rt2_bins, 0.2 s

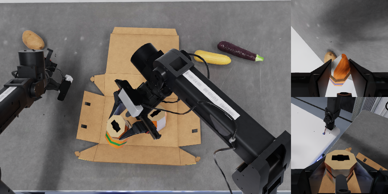R 223 65 218, -42 66 -62, 83 56 3, 50. L 465 333 90, 67 20 -71, -71 44 -55, 34. Camera -15 -15 848, 46 2 -89, 2 -100 -1

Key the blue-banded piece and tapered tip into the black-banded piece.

0 127 128 127 128 127 130 233 128 123 137 104 114 138 255
